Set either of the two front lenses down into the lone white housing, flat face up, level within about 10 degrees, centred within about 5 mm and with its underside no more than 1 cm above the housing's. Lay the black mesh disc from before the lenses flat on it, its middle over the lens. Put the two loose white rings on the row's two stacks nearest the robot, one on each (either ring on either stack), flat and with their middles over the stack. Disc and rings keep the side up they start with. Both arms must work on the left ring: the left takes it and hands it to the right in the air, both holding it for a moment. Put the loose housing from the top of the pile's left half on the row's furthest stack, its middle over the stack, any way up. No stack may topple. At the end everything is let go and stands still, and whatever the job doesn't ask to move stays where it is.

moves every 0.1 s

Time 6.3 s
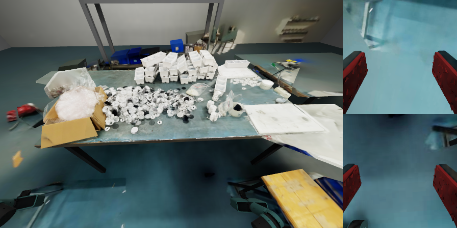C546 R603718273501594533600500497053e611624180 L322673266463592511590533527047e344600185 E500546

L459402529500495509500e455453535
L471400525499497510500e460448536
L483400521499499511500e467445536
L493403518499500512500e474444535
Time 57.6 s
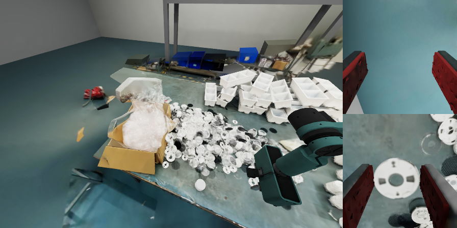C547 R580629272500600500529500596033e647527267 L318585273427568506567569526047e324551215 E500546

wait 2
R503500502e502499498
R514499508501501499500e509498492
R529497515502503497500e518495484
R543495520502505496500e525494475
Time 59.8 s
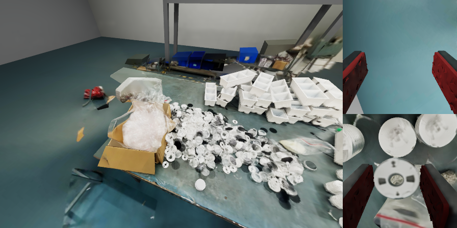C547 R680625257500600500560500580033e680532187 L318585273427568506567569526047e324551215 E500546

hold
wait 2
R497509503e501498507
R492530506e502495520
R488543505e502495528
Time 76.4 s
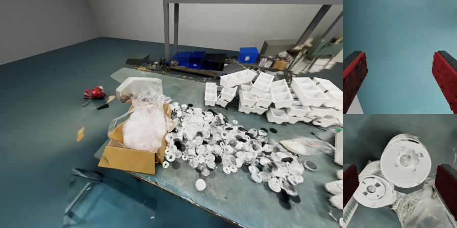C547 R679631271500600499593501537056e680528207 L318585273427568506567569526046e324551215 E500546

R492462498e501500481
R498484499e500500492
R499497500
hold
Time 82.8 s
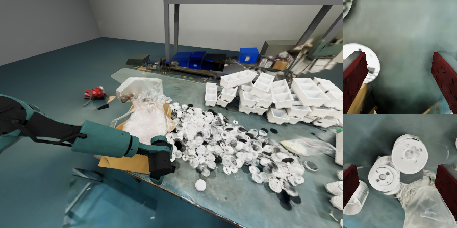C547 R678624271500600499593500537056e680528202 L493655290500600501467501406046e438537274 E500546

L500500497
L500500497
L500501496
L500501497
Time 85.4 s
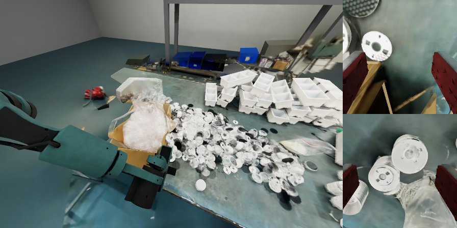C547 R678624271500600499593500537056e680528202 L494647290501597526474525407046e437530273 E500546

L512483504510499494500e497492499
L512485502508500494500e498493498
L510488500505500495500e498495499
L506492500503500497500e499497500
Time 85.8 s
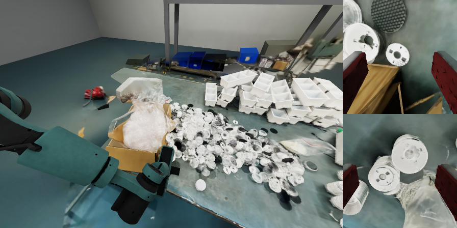C547 R678624271500600499593500537056e680528202 L498641291509593535477536410046e436527272 E500546

L502497500e500499500
hold
hold
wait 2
L499501503501499501500e502501500
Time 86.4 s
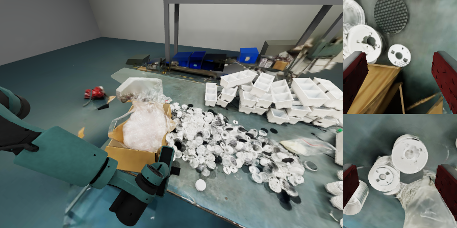C547 R678624271500600499593500537056e680528202 L498641291509593537478538410046e436527272 E500546

L495504509505498501500e504504500
L490507515510497501500e506507500
L489508519513497501500e509510500
L492507520514497500500e510512499
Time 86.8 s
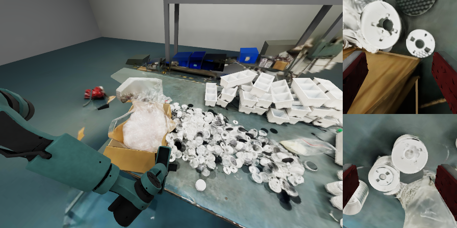C547 R678624271500600499593500537056e680528202 L495643299506586551482551416046e438530272 E500546

L496505519515498498500e511513499
L499504515514499496500e510512499
L503502510512501494500e509511499
L504501506509501495500e507508499
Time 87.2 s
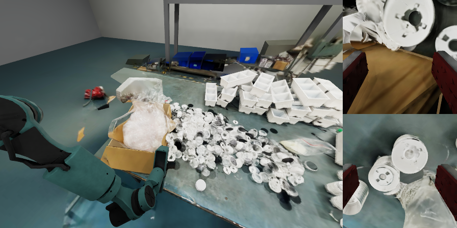C547 R678624271500600499593500537056e680528202 L494644305510573567488568428046e442534272 E500546

L504501503505501497500e505506499
Le502502500
hold
hold
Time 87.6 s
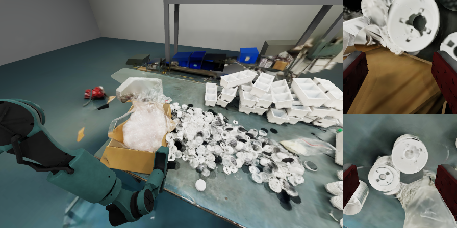C547 R678624271500600499593500537056e680528202 L495645305512571569489570430046e443536271 E500546

hold
hold
L499500501500500500521
L499501501500500500521
L500502504500500500508
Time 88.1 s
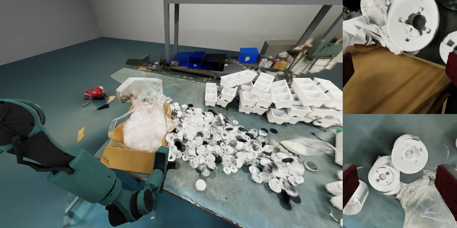C547 R678624271500600499593500537056e680528202 L495645305512571569488570430066e443536272 E500546

L501502506
L501502506
L500502504
L500502503
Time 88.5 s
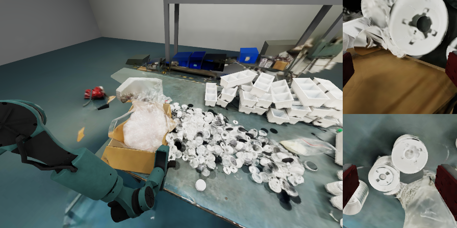C547 R678624271500600499593500537056e680528202 L495646307512571569488570430066e443536272 E500546

L501502504
L500502504
L500503504
L500502504
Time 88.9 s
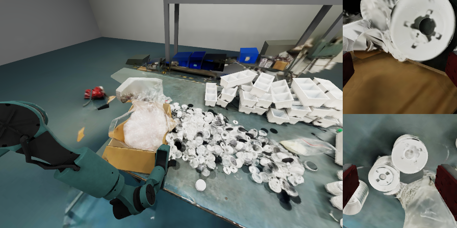C547 R678624271500600499593500537056e680528202 L496646308512571569487570430066e443537272 E500546

L500501502
L500501501
L500502503
L500502503
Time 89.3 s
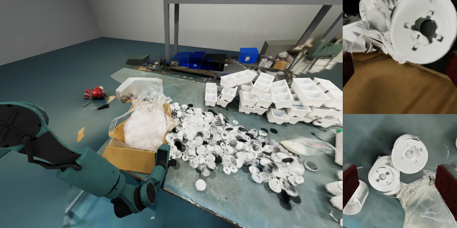C547 R678624271500600499593500537056e680528202 L496647309513571569487570430066e443538272 E500546

L500500500500500500500
L500500500
L498497498
L499497497
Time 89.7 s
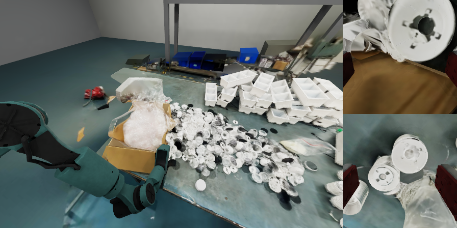C547 R678624271500600499593500537056e680528202 L496647308512572569487570430066e443537272 E500546

hold
hold
hold
L500499498504498502500
L500497496507496504500
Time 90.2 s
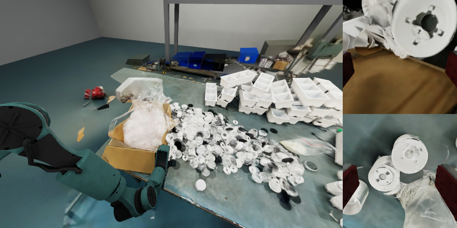C547 R678624271500600499593500537056e680528202 L495646308509569572487572432067e445538271 E500546

L502499496506497505500
L503501499506498505500
L502502501504499503500
L502503501
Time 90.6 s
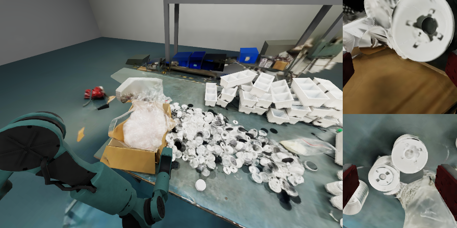C547 R678624271500600499593500537056e680528202 L496646308504564577486576437067e452540267 E500546

L501502503
L500501502
L500501502
L501501502
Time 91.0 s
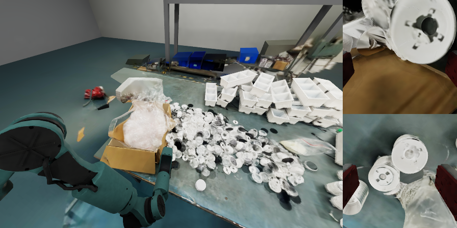C547 R678624271500600499593500537056e680528202 L496647308504565576485576437067e452541267 E500546

L501501503
L500501503
L500501502
L500501502
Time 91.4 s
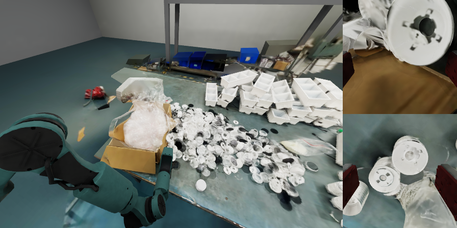C547 R678624271500600499593500537056e680528202 L497647308504565576485576436067e453541267 E500546

L500501503
L500501503
L500502503
L500503503
L500503503
L500503504
L501504504
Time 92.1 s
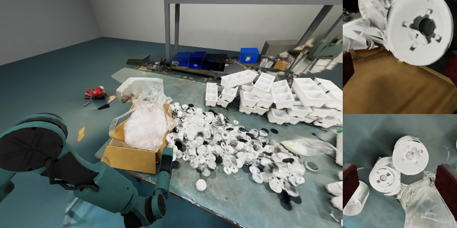C547 R678624271500600499593500537056e680528202 L497647308504565576485576437067e453541267 E500546

L501505504
L501505504
L501504504
L501504505
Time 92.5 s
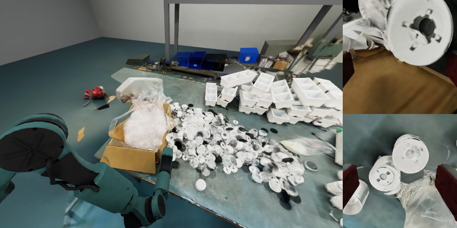C547 R678624271500600499593500537056e680528202 L497647308504564576485576437067e453541267 E500546

L501504505
L501504504
L502504504
L502504504
L501504504
L502504504
L502504504
L501504504
L502504504
L502504504
L501503502499500502500e503501499
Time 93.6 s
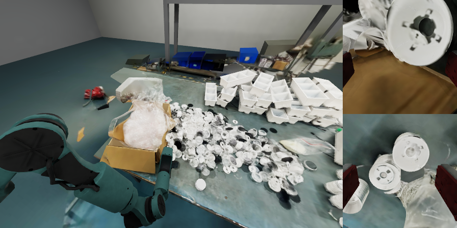C547 R678624271500600499593500537056e680528202 L496647309503564576484576437066e453541267 E500546

L500500496498500507500e508498494
L499497489497500511500e512495490
L498497488497500510500e510495492
L500498495499500504500e504498497 B502499505
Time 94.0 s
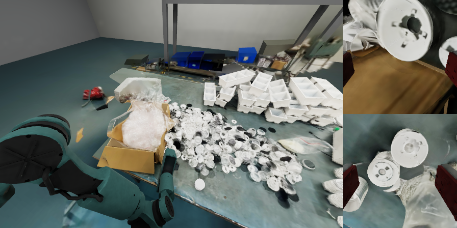C546 R675614279500600499593500537056e677517210 L493636313494567574476571434066e453530271 E500546

hold
hold
hold
hold
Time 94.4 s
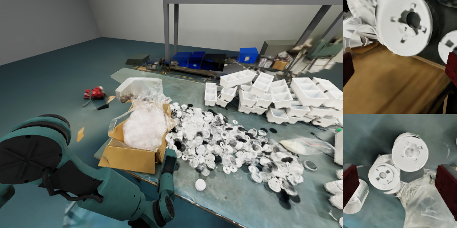C547 R678624271500600499593500537056e680528202 L495647305495567574476571434066e456540264 E500546

hold
L500503500
L500505500
L500505500
L500505500
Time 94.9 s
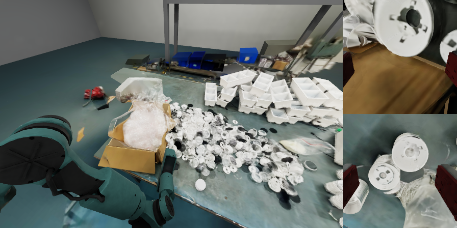C547 R678624271500600499593500537056e680528202 L495648306494566574475571434066e456541264 E500546

L500504499
L500504499
L500503498
L499502497
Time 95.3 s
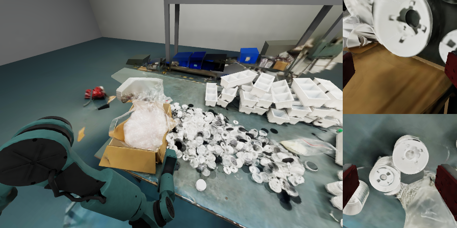C547 R678624271500600500593500537056e680528202 L496648306495566575475572435065e457541264 E500546

L499502494
L499502493
L499502494
L499502494
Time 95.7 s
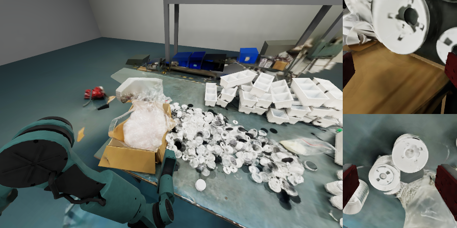C547 R678624271500600500593500537056e680528202 L495648305494565576476573436065e457541263 E500546

L499502494
L499502494
L499502494
L499502494
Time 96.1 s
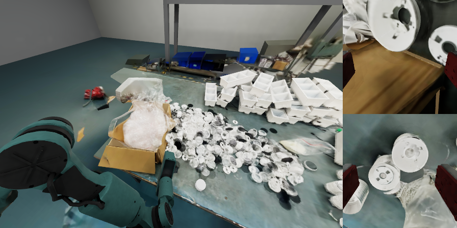C547 R678624271500600500593500537056e680528202 L494648303494565576476573436065e458541263 E500546

L499502495
L500503496
L500502496
L500502495
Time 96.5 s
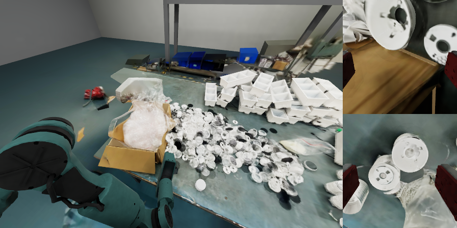C547 R678624271500600500593500537056e680528202 L494648302494565576476573436065e458541263 E500546

L499503495
L499502496
L500502496
L500502496
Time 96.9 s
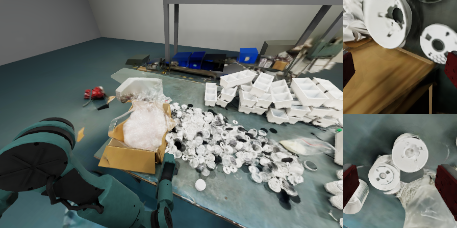C547 R678624271500600500593500537056e680528202 L494648301494565576476573436065e458541262 E500546

L500502496
L499502495
L499502496
L500502496
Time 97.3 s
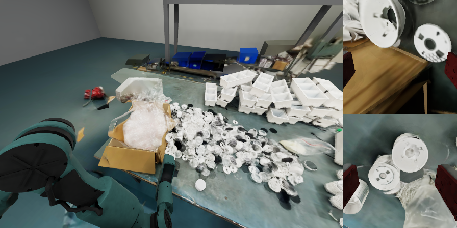C547 R678624271500600500593500537056e680528202 L494648300494565575476572435065e458541262 E500546

L500502497
L500502497
L500501497
L500502498
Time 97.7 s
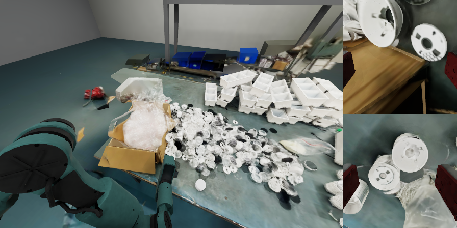C547 R678624271500600500593500537056e680528202 L494648299494565575476572435065e459541262 E500546

L500502499
L500502499
L500502499
L500502498
L500502498
hold
L500502499
hold
L500501499
L500502498
L500502498
hold
L505501498499499498500e499502502
L517499495497495492500e497506504
L531495492495489485500e495511506
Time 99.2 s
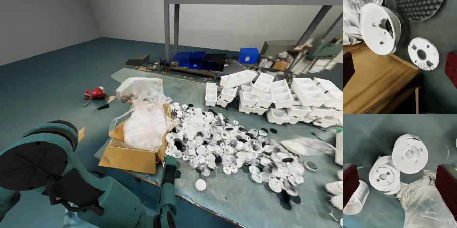C547 R678624271500600500593500537056e680528202 L499648297496568573485572432066e457543263 E500546

L541491492493484480500e493516508
L544487493491479476500e491521509
L540485496488473474500e489525510
L531486499484468475500e488529509
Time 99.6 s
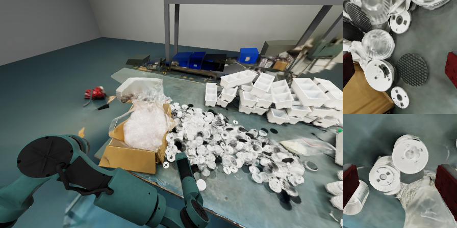C547 R678624271500600500593500537056e680528202 L517641295499579561536557426066e453552267 E500546

L518491504480464477500e487533509
L506498505477462480500e486534507
L495506503476462483500e486535505
L488512502476464487500e487533503
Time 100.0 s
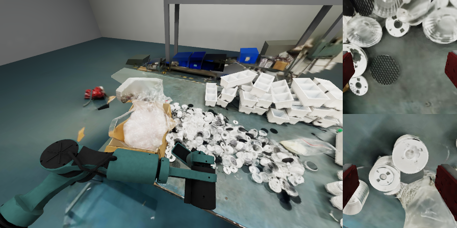C547 R678624271500600500593500537056e680528202 L518641298497595530585518450066e447566269 E500546

L484519497475468491500e489531500
L484519495478473493500e490526499
L486516494484480496500e492520499
L492510496490489499500e496511499
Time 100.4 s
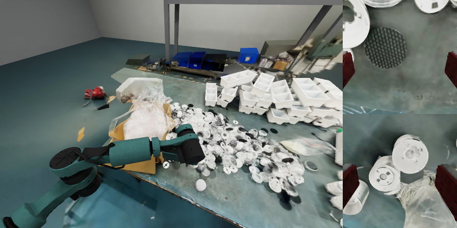C547 R678624271500600500593500537056e680528202 L511647297500600502598501482066e443576269 E500546

L497504498496497500500e499504499
L500501498
hold
hold
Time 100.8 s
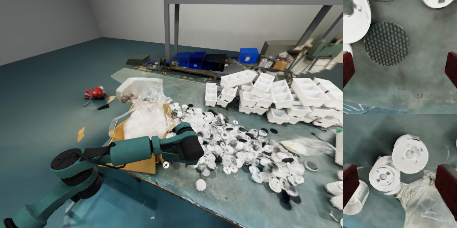C547 R678624271500600500593500537056e680528202 L511648297500600500599500484066e444576269 E500546

hold
L501502499500500500515
L503504498500500500515
L502505499500500500505
